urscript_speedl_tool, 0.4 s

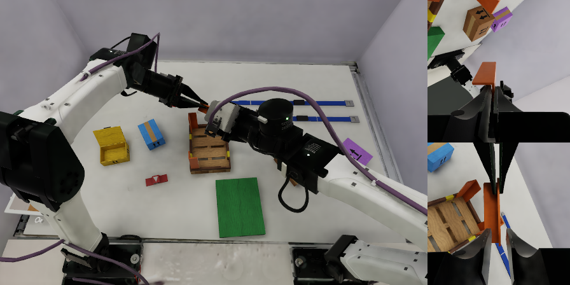R 29 480 322, -67 34 65, 39 -59 71, 19. L -37 490 368, 82 58 3, 39 -59 71, 3. Camera 706, -1 89 45, 100 1 0

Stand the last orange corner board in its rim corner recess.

speedl(in_tool([-0.060, 0.029, -0.133, -0.10, 0.18, 1.01]), a=5) # right
rq_move(117) # right
speedl(in_tool([-0.048, -0.047, 0.015, 0.29, -0.09, 1.25]), a=5) # left
rq_move(255) # left
